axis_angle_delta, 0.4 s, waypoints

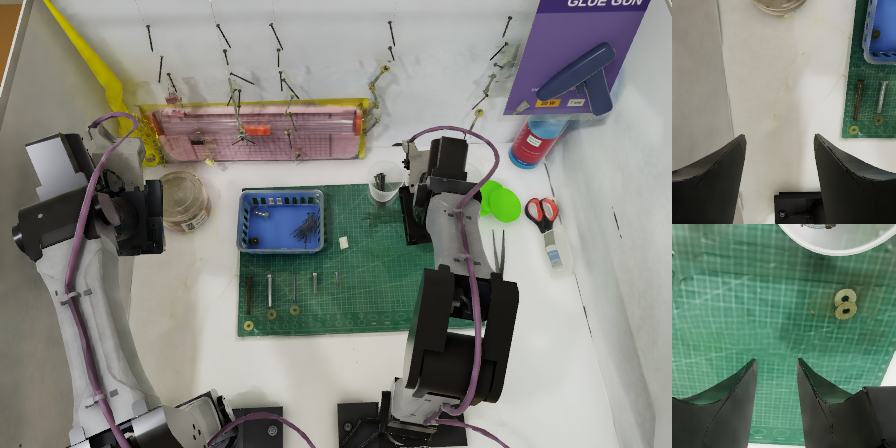R 318 -209 51, 33 3 -94, 10 -100 0, 30. L 269 236 207, 46 -1 -89, -1 -100 1, 51. Camera -26 -32 920, 40 -3 -92, -5 -100 1

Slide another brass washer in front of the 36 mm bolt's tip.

right position: 3.9 -5.2 0.6; rotation: 0.10 -0.46 0.88 16.1; gripper: 3.0
left position: 0.0 0.0 0.0; rotation: -0.56 0.23 -0.80 0.1; gripper: 5.1
